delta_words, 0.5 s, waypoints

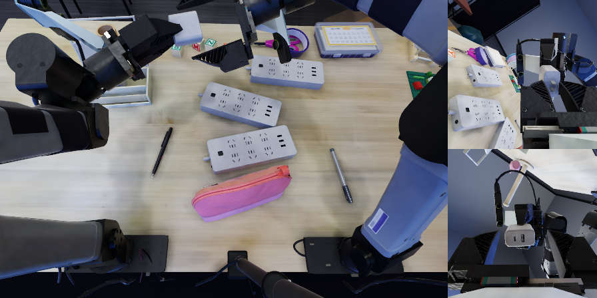R -50 282 356, -93 35 -13, 30 49 -82, 88. L -84 271 349, 80 -14 59, 20 -86 -47, 28. Camera 522, 2 91 40, 100 -3 0

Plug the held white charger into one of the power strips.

R right 1 up 2 away 3 tipaway 2 cw 1 close 1 L right 0 close 15
